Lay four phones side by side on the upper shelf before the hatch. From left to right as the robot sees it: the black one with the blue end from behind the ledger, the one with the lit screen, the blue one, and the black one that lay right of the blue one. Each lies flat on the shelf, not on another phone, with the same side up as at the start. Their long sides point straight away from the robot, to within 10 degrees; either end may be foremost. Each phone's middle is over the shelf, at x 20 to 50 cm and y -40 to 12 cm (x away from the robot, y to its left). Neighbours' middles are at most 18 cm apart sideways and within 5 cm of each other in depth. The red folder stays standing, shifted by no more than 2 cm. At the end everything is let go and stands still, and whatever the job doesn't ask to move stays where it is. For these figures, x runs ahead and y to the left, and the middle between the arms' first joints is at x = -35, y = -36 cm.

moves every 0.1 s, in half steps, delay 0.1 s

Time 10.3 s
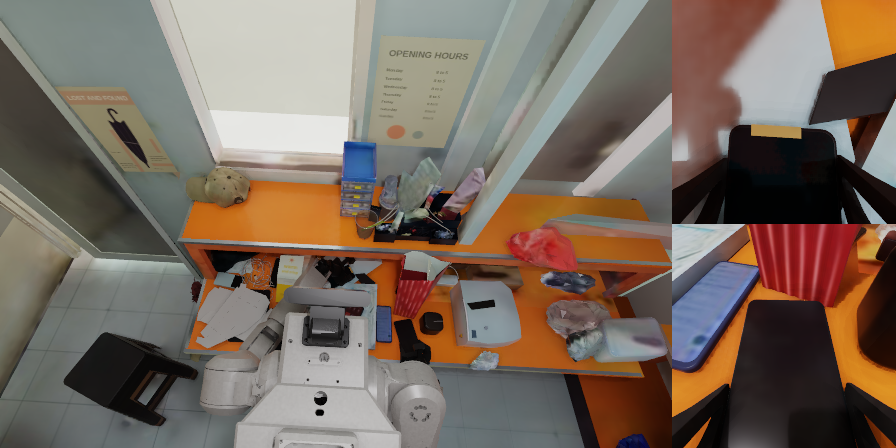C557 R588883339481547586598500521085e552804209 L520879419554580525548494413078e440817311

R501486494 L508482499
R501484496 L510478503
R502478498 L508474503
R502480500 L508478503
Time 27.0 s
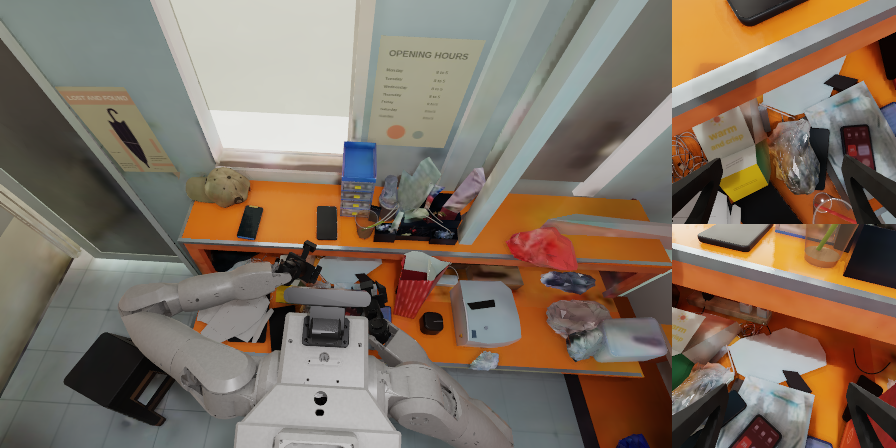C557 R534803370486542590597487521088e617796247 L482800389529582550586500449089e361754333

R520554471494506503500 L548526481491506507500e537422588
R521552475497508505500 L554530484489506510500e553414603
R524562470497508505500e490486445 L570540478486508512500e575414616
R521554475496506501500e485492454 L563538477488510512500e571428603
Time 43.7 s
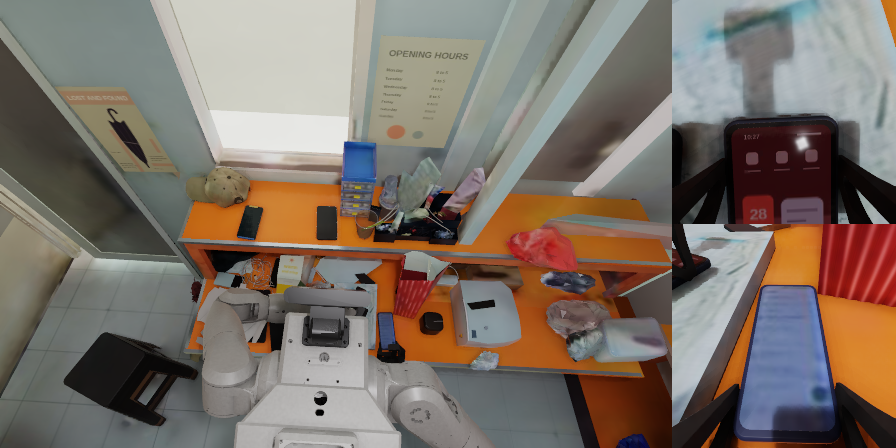C557 R565883339495544590600500505070e613788221 L527877373517594530589499454080e415795342

R506504499500502498460
R507500495 L502496500
R507496491 L504492501
R506494487 L504490499
R504492483 L505488503
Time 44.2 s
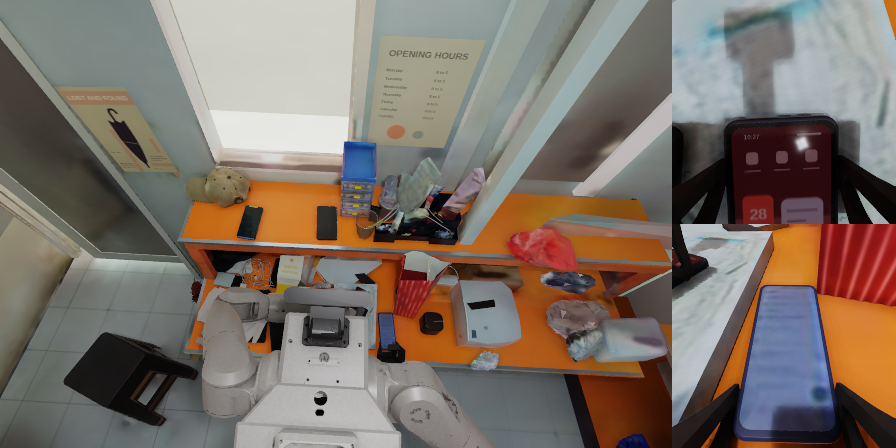C557 R565883338497544590600500504070e613788221 L526877372516594530589499455080e415793344

R502490484 L505484507
R502488486 L507482509
R501490492e517488508 L509482509
R501490492e520488509 L512480510
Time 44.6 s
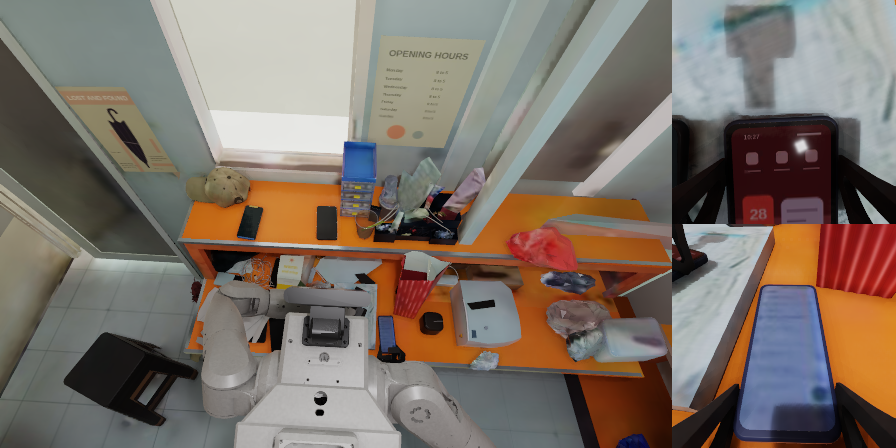C557 R565882334497546589600500503070e614786220 L525877372515595529589501454080e415789348

R504484497 L513480508
R501484496 L516476510
R501486496 L516478510
R502490498 L513482508
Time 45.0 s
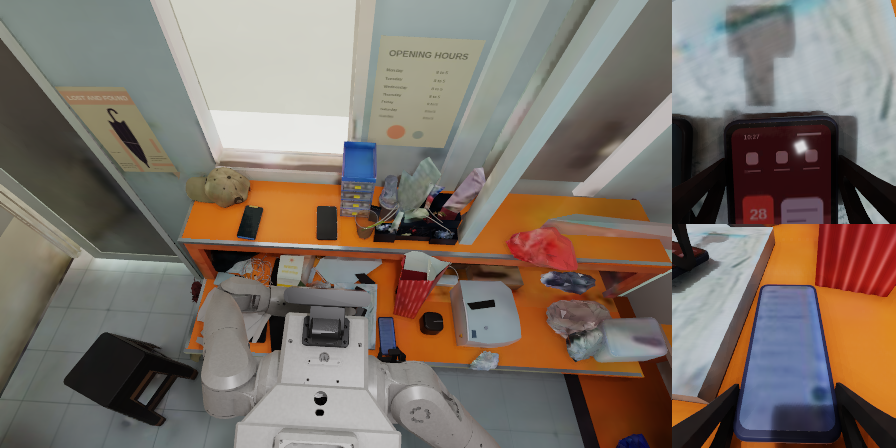C557 R565881333497546589600500504070e616784221 L525876372515595529589500454080e416787350

R502492502e509496507 L511488506
R503490506 L510490503
R503488510 L508492503
R499490508 L511490505
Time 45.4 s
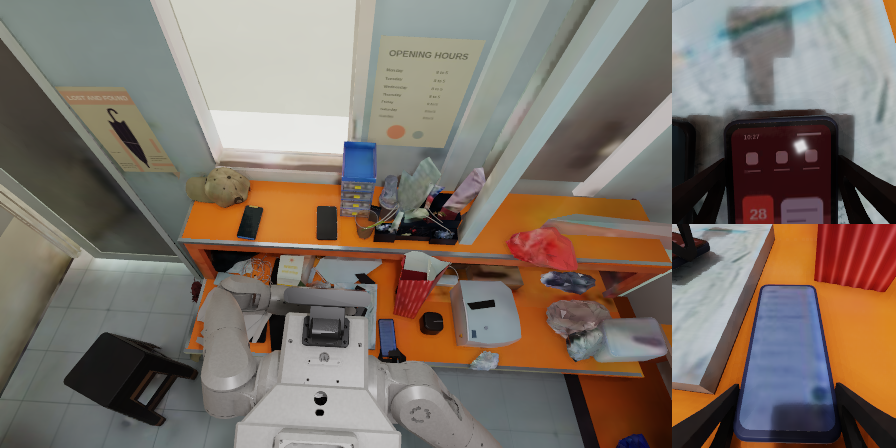C557 R565881332497547588600500504070e617783221 L525875372514595529589501454080e416786351

R499490508 L511490506
R501492506 L511488506
R501494506 L511490505
R501494506 L511490505
R501494506 L511490505
R501494506 L511490505
R501494504 L510490503
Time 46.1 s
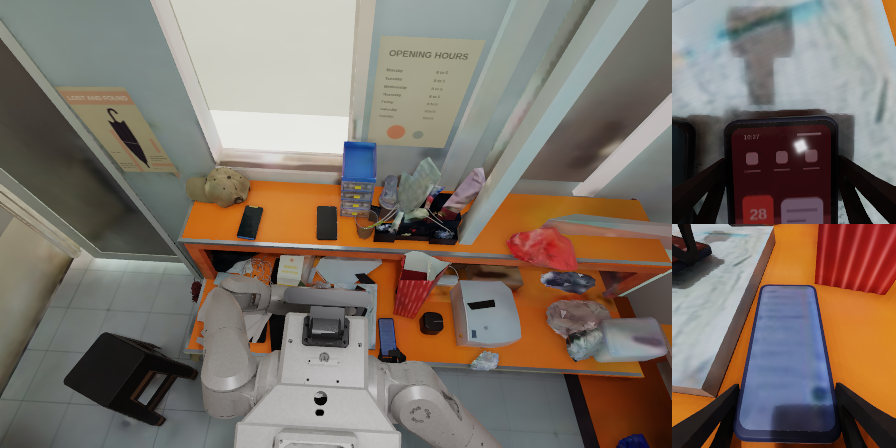C557 R565881332497546589600500504070e617783221 L526875373515594530589500454080e416786352

R501494504 L506494501
R500496502
hold
hold
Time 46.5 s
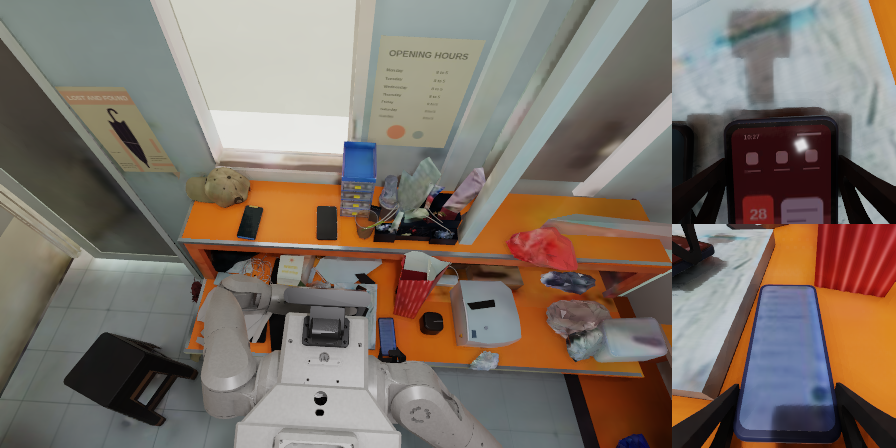C557 R565880333497546589600500504070e617783221 L527874373515594530589500454080e417785353

L507478509502504500490
L514458516504506499490
L518434524506510497490
L517418532507510495490e493448537
Re512498512 L510418529506510497490
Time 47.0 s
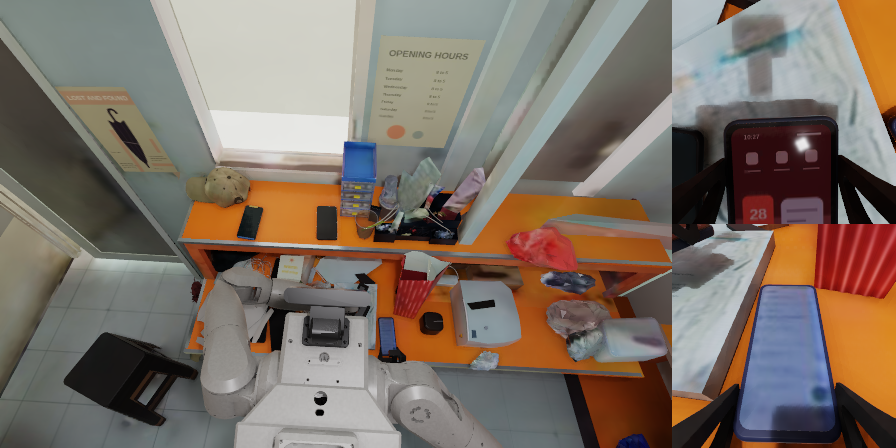C557 R565880333497545589600500504070e618783221 L530864375519593531586500449080e417778358

Re512498514 L489426522504508499490
R503500506 L477426522506506499490
L470426518506506497490
L478454515e471464510
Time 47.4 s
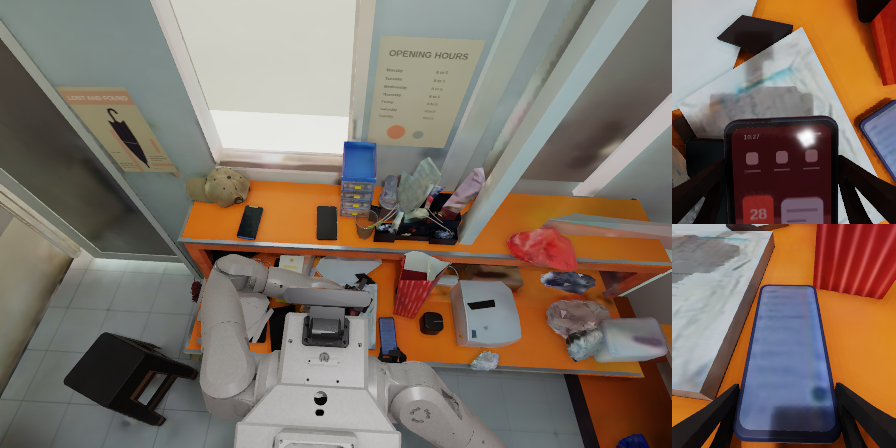C557 R565880333497545589600499504070e619783223 L528849377522592532583500444080e413767364

L469458511
L458452504502500500490
L452436503506502497490
Re510498511 L464454515506500497490
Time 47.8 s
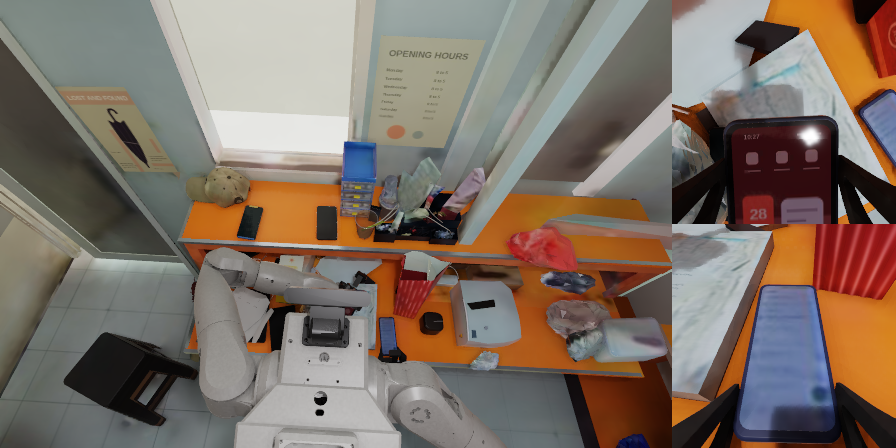C557 R565880333497545589600499504070e619783223 L522840377524591533582499443080e407759366

Re510498511 L460460514504496499490
L450458501502496500490
L443442500506500497490
L457462508
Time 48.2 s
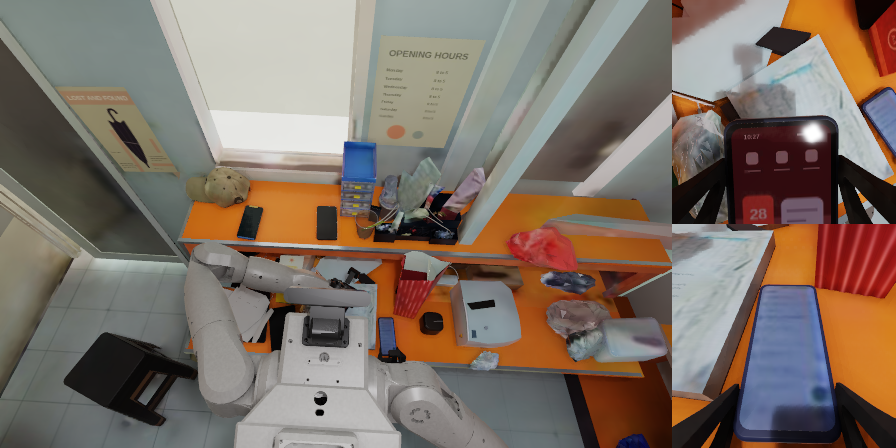C557 R565880333497545589600500504070e620783224 L515832377525590535582499443080e398751366

L453468509
L449460499502496500490
L441446496504496497490
L454464507
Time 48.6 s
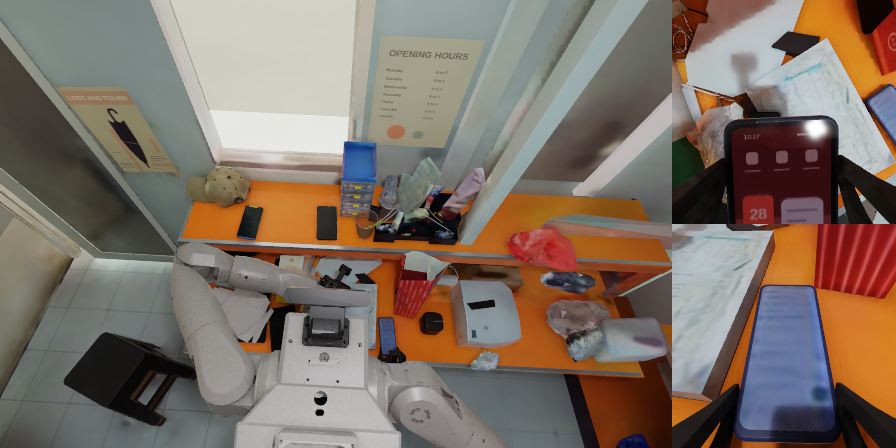C557 R565880333497545589600500504070e620783224 L506824376526589537583499444080e389746362

L454468507
L451460499504498499490
Re507498509 L439448497
Re507498509 L452466505
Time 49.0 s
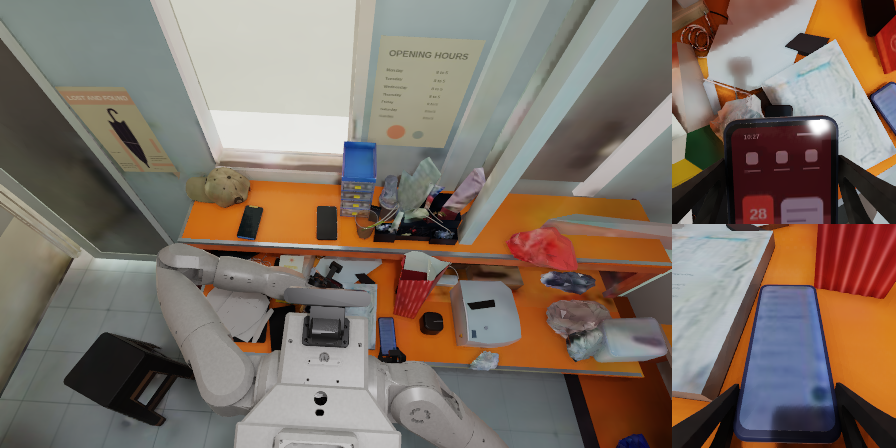C557 R565880333497545589600500503070e620783224 L497817376526589539584500445080e379741357

R503496506 L454464507504496499490
L451456499504498497490e442500446
L441446496505498495490e427506426
L450470503504494497490
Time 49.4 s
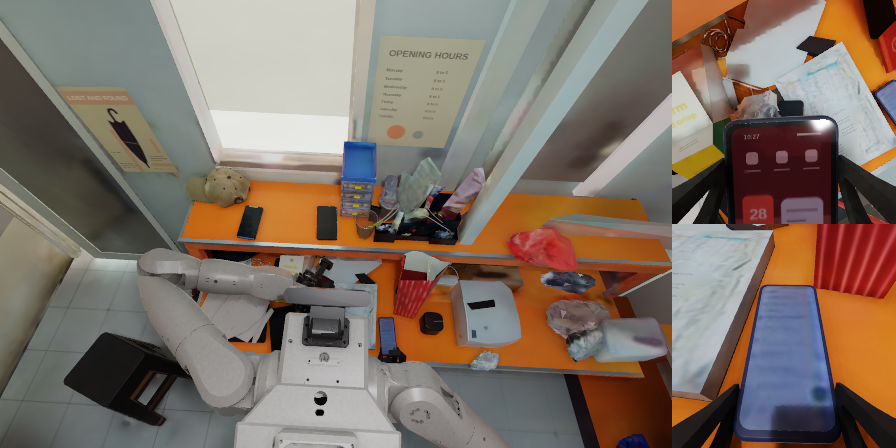C557 R565880333497545589600500504070e621782225 L489806378528586543584500446080e369738350

L447484498
L449472497498498500490
L440450505504496497490e440506422
L450460519506494499490e456522434
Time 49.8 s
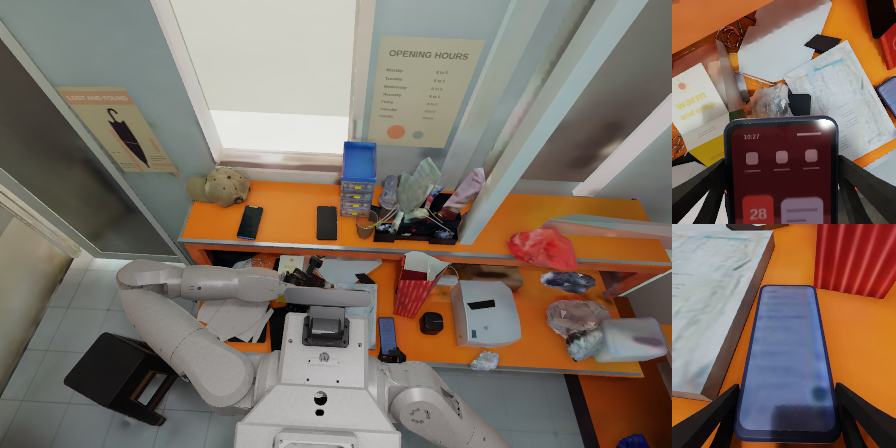C557 R565880333497545589600500504070e621782225 L480801377527586542585500447080e360737339

L448474520502492500490e461520439
L439488511494492501490
L432476522496490501490
L453472527502492500490
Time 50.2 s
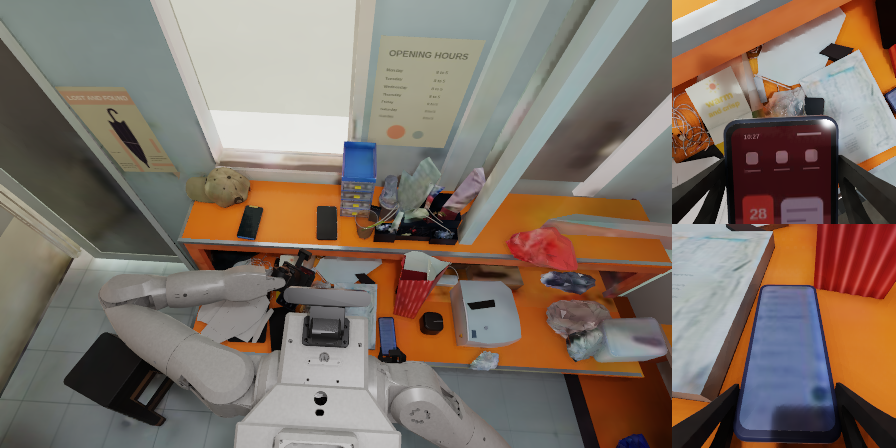C557 R565880333497545589600500504070e621782225 L471796379526587543587499450080e354737330

R493488495 L462474544502492502490
R487476492500498502490 L461484550496492501490
R482468486 L455478563496488501490e492492487
R490482485 L461480552502490502490e492494489
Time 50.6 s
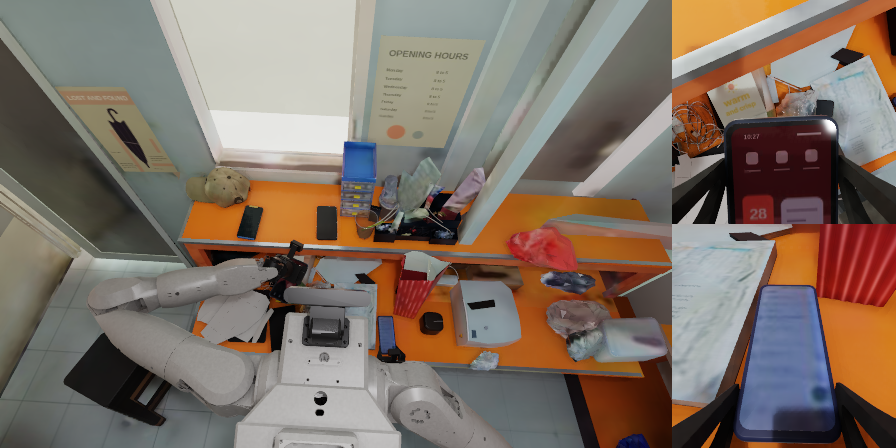C557 R563875333496544590600502504070e622781225 L465791388524587543589498454080e351734327

R486472484498498502490 L469494549498490502490
R478454485499496504490e527472504 L473506550492490503490
R470434486499494504490e533464505 L470498571494486503490
R484458490 L480490559500490502490
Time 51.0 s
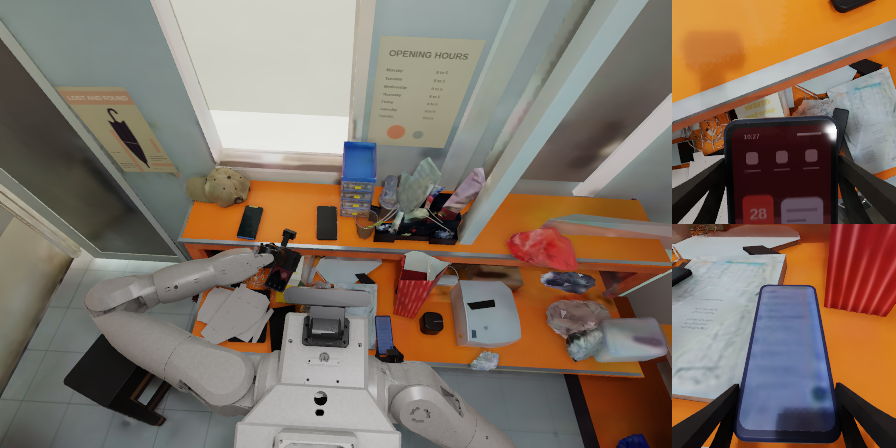C557 R558867331493544589600504506070e625777225 L459791398519589542592498462080e351733327

R485460492500498502490 L484490555500492500490
R481452493500498502490 L482500559496492501490
R467432495499496504490 L479500576494488503490
R477452497 L484494559498490502490
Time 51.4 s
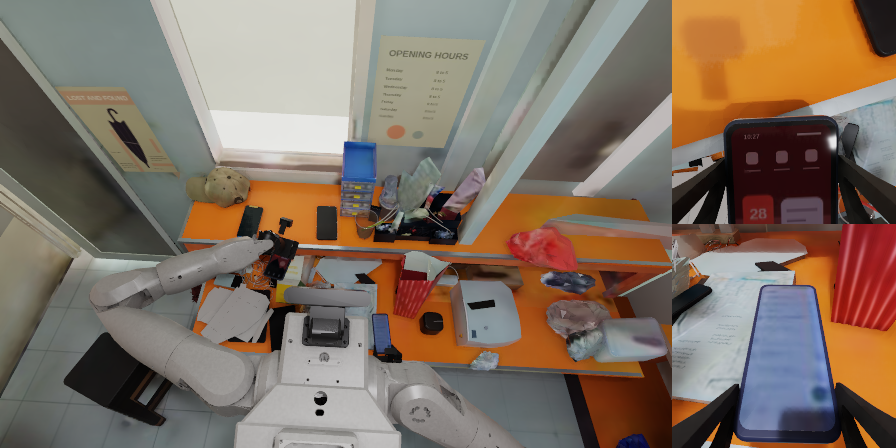C557 R553857330490544589599507508070e629773225 L455791410515590541595499468080e354733331

R486456502500496500490 L490492554498492500490
R482450503e523480517 L487496561494492501490e519482532
R473432506500494502490e525476519 L477498578494488503490e524480539
R479450509502494502490 L485486563500490502490
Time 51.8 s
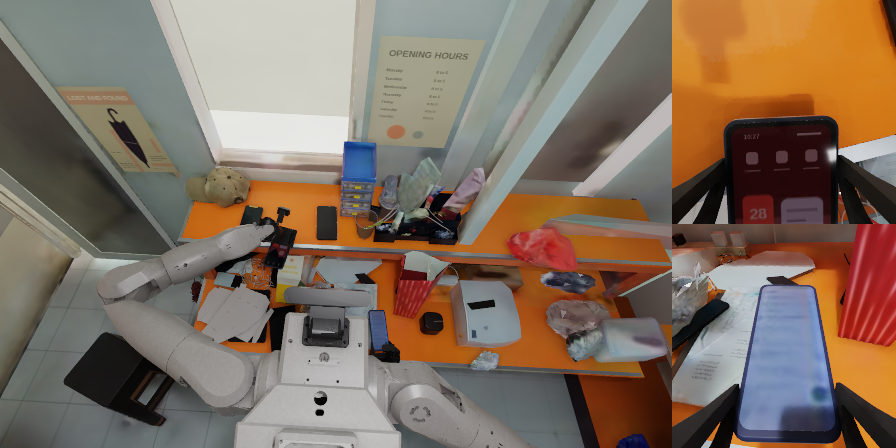C557 R550846331488544589599508509070e632770227 L452792420512592538597499474080e357732337

R485456510500496500490 L488488556500492500490
R485450510500496498490 L484496559496490501490
R476430516502494502490 L479500576494488503490
R484450512 L484494555498492502490
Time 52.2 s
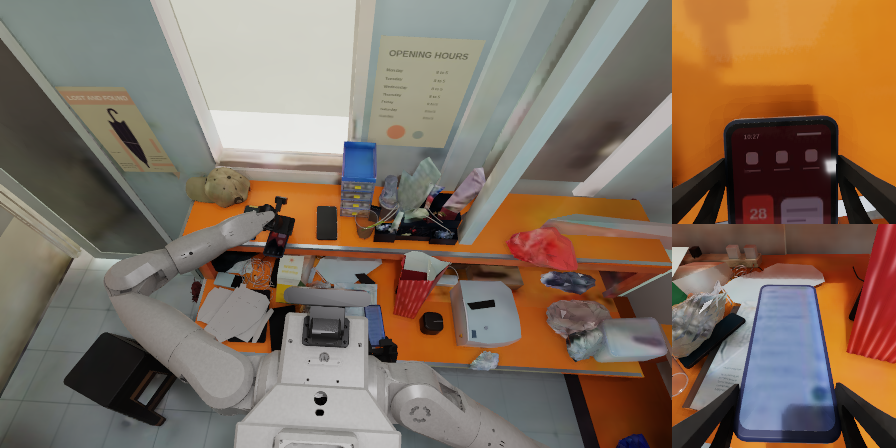C557 R546835334485543589599509513070e635768229 L449791432509592537598499481080e361730342

R486458512 L487496552498494502490
R484450514498496498490 L488500556496492501490e527486532
R477430524502494500490 L480502574494488503490e534486540
R483446521504494499490 L490490554500492502490
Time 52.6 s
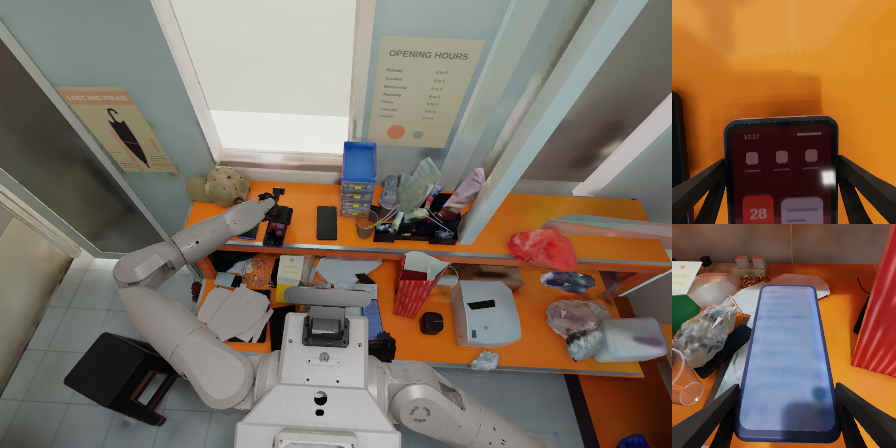C557 R542825337483543589599509515070e636766231 L445792443505594535599500486080e365729347

R486454518 L496498539
R482450517500496500490e493508497 L497514535500498500490
R475430524e491512495 L488526542
R484450516 L492520527
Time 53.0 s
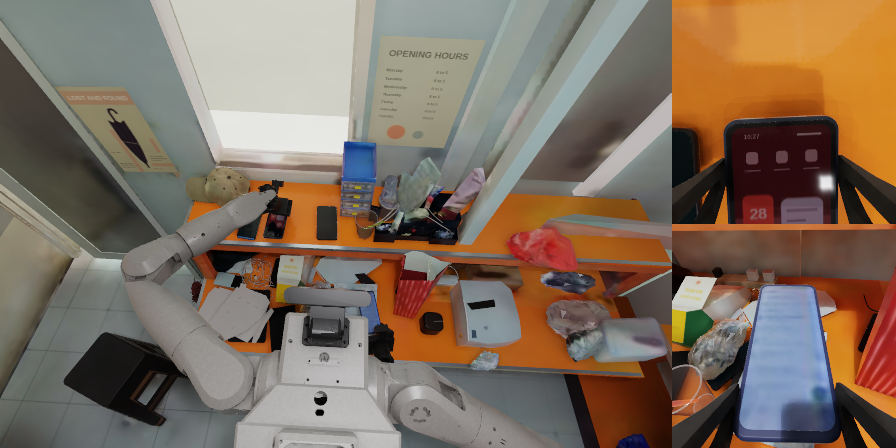C557 R540814341481541589598507517070e637767233 L445792451504593536599500489080e369729351

R480458513500496500490 L497522510
R477454522500494498490 L497524507
R470434533502492500490e469544492 L497528510
R480448527e465540481 L495520509
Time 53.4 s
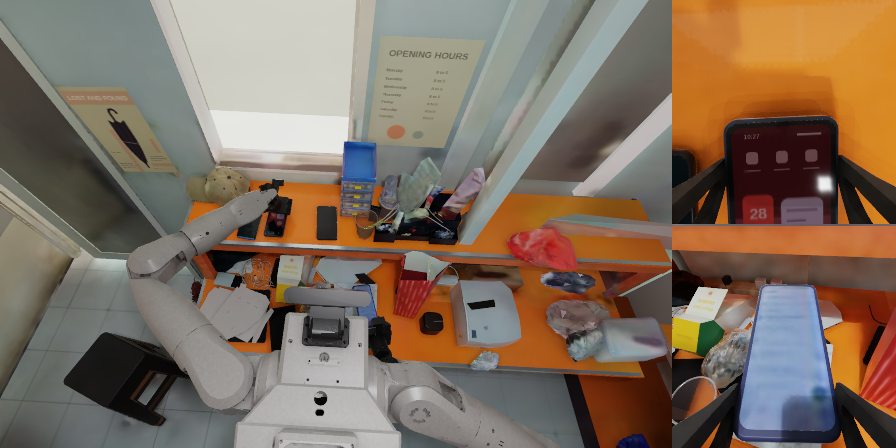C557 R535805345477542588597507522070e634771234 L445796453504593535599500488080e371730353

R477460524502498502490 L496512503
R465466523498494498490 L498504500
R462446544502492498490e444578518 L496506501
R477448540506498501490e448562505 L496504501
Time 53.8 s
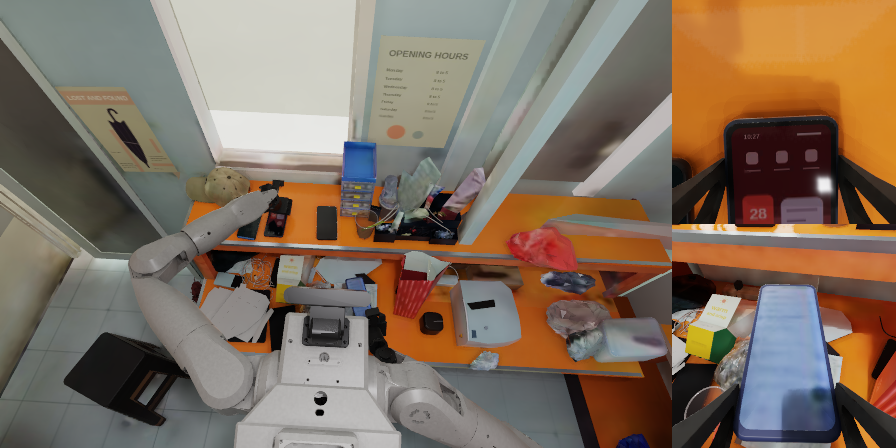C557 R530798350475543587597506525070e627781234 L445797453504593535599500488080e372731353

R473462536502496502490 L498504500498500500514
R461470540500492498490 L498506500498500500511
R453460555504490497490e432584558 L496504501498500500511
R472460546506496499490e441566539 L496504501
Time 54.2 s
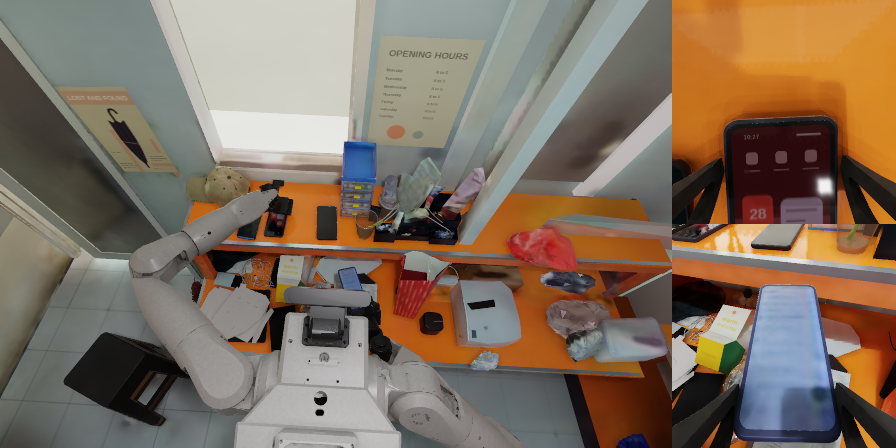C557 R523792356471543585595505530070e618793240 L445797453504594535599500488089e372731353

R466470545504494499490e444560548 L494504501
R456482545499490496490 L496504501
R450476560501490496490 L496504501
R466476547504494499490 L496504501
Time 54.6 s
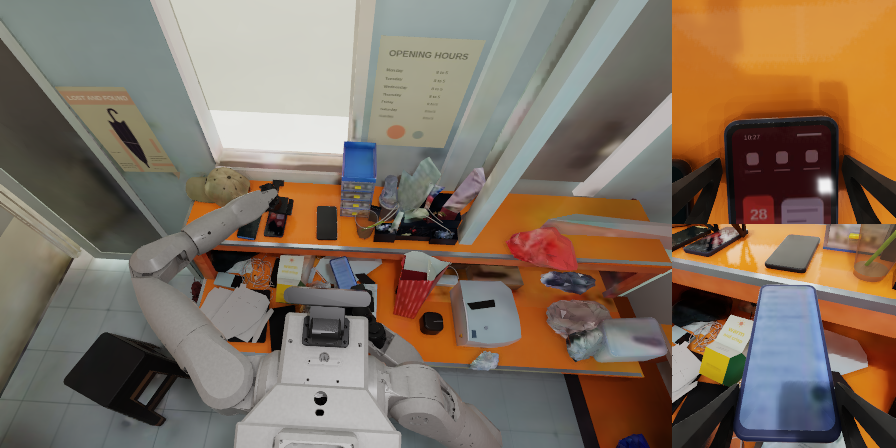C557 R516789364467544584594503535070e609803250 L444797453504594535599500488089e372731354

R464478548504494499490e475528576 L495492497
R459488548501490494490e479522590 L495480493
R446490560501488492490e471524609 L493470493
R463484550503492495490e482514585 L495476497
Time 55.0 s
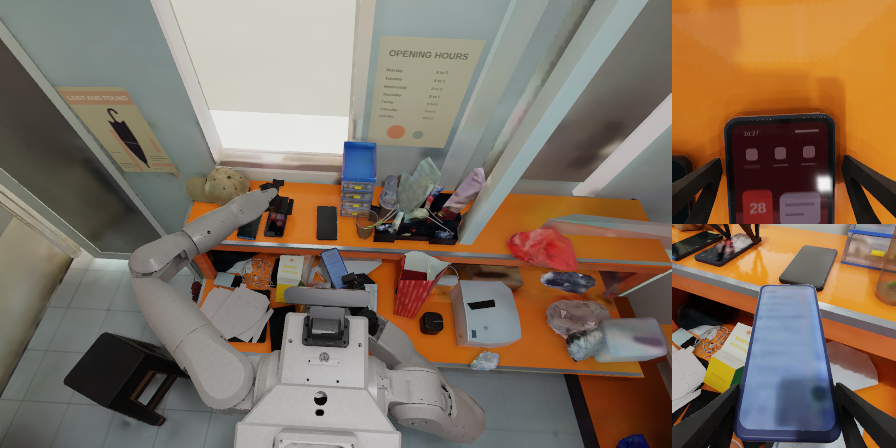C557 R508787372463544582591501541070e603809265 L445794453504594534599500488089e371730353

R463478552504492497490e480510586 L483478482
R457484555501490496490 L477476465502500500500
R452484561501490494490 L471470456
R466486541502494498490e491496576 L472478474
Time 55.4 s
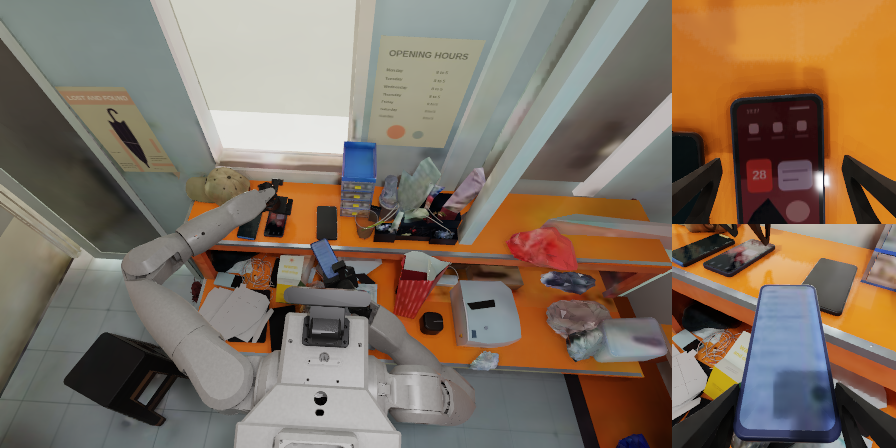C557 R501785383460545580589498546070e599811281 L443789447505594535599500486089e367728350

R465484539502494500490e499488577 L471482470502500500500
R465490550503494495490 L473484453504502499500
R459492567503496493490 L469484438502504500500
R470486545e488486570 L466490462
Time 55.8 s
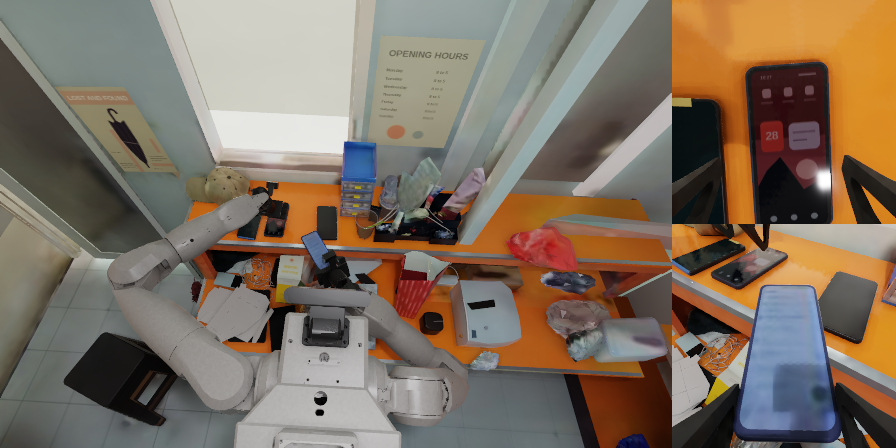C557 R493783391458545579587496549070e596810295 L440786438507593536599499484089e361726343

R465488539e488484568 L469486464502500502500
R465494550501500496490 L469484454
R464500570501504494490 L471480440504502499500
R466490543 L471488464
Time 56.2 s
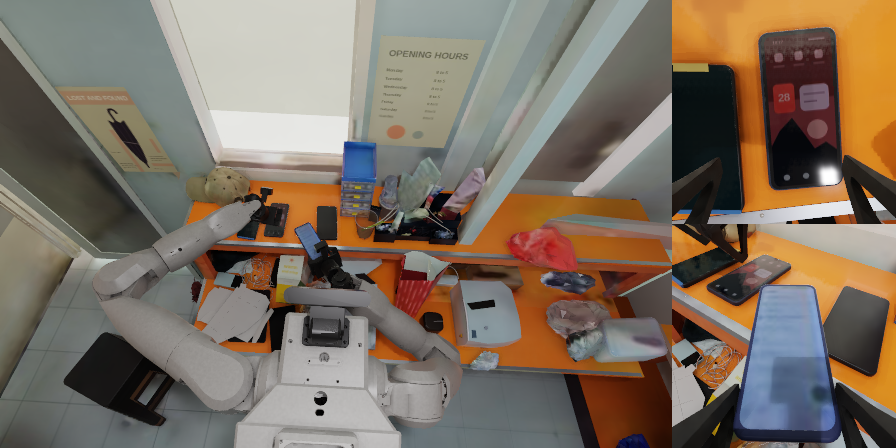C557 R487783401459545579587495549070e591808307 L436783430507592537599500483089e355725335

R465492539502508502490e466494545 L469488464502500500500
R460504548500514502490e450498544 L471484454
R457514565500518500490 L469480440502504500500
R457508567503526506490 L459480441504502499500
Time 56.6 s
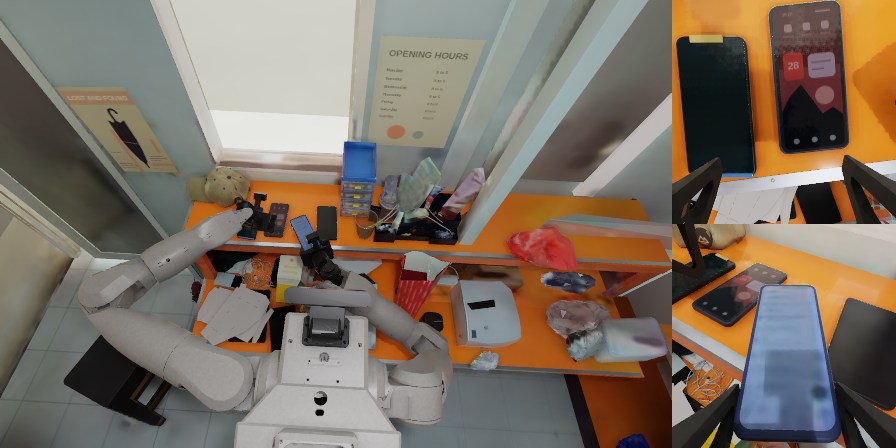C557 R480784410465545582591495541070e580809314 L431779421508592539598500482089e349724326

R454512561503534508490 L459480441
R468512533499520504490 L474490461
R468520533499520504490e400524478 L486496486
R473522540499526506490e387526470 L494500501
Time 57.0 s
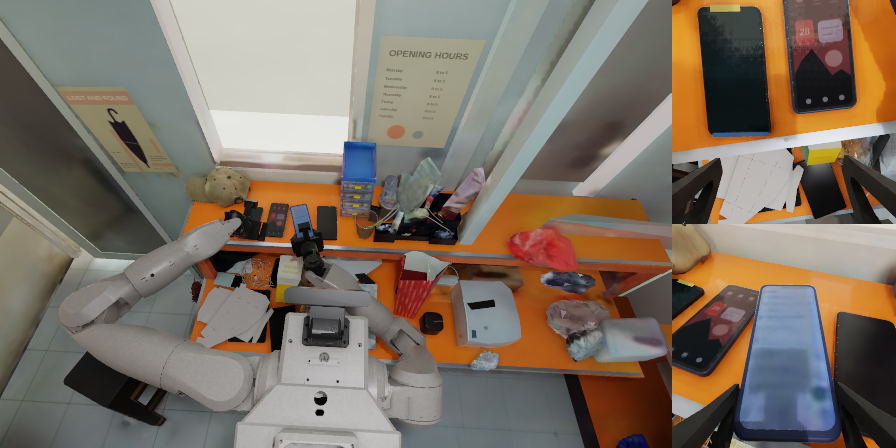C557 R473784418476541588596498527070e562812316 L427777414508591540598500481089e345724317

R486532542498528502490e388524464
R469532527495516505490e405516471
R473526520495508505490
R487526520494506501490
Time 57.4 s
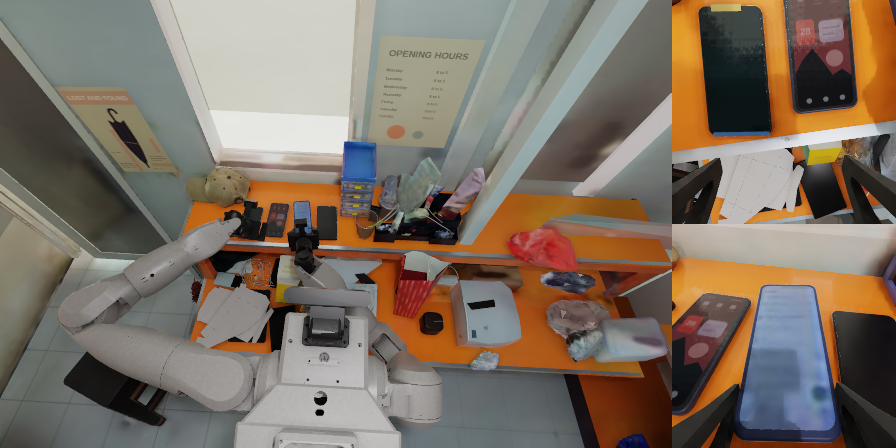C557 R470790425488543589599501513070e548815312 L426777414508591540598500481089e345724316

R501518524498506498490e458504486
R505510521500506498490e457504480
R497514508
R483522496
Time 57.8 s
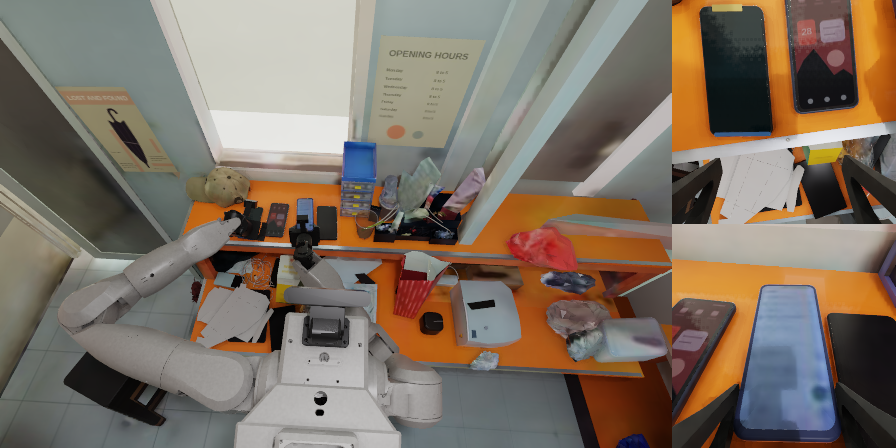C557 R473792430494543590600499507070e542815310 L426777414508591540598500481089e345724316

R492520501496500501490e477504483
R503518508e473504482
R501516506
R492514499
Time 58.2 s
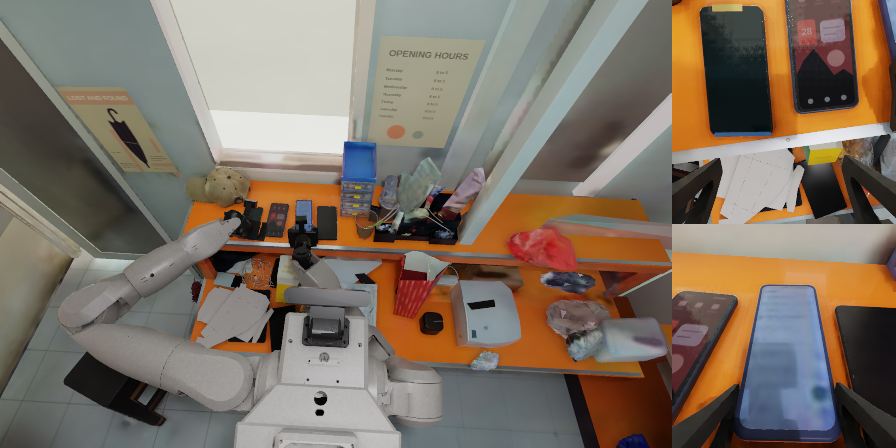C557 R472795432494544589600500507070e539816308 L426777414508591540598500481089e345724316

R493508497
hold
hold
hold
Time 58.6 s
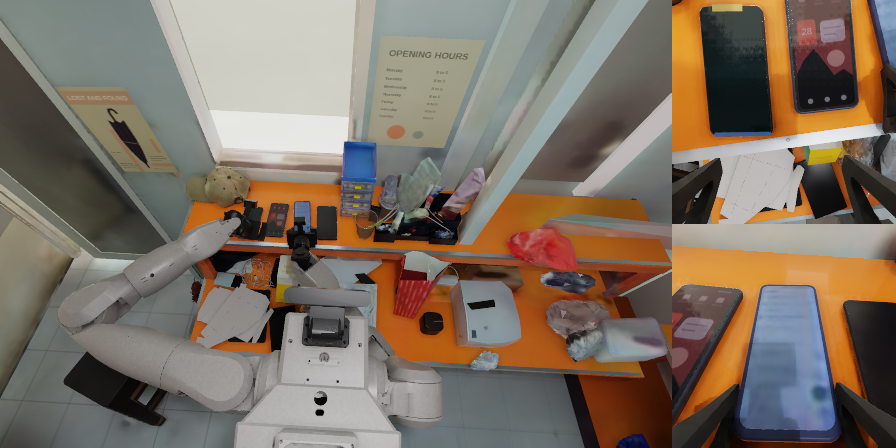C557 R471796431493545589600500508070e538816308 L426777414508591540598500481089e345724316

hold
R500502498498500498514
R500502500498500498511
R500502500500500500510
R502504500
